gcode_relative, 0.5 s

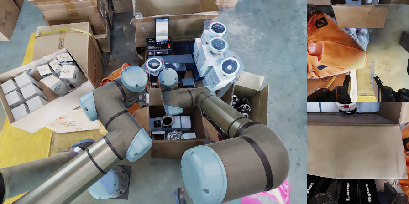R 529 30 399, 37 5 -93, -11 99 1, 73. L 303 216 566, 3 29 -96, -99 -12 -7, 38. Camera 49 55 1268, 40 3 -92, 8 -100 1

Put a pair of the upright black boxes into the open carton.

T1 G91 G1 X9.5 Y1.4 Z0.7 A0.0 B0.0 C0.0 S73.0
T2 G91 G1 X0.0 Y0.0 Z0.0 A0.0 B0.0 C0.0 S38.0
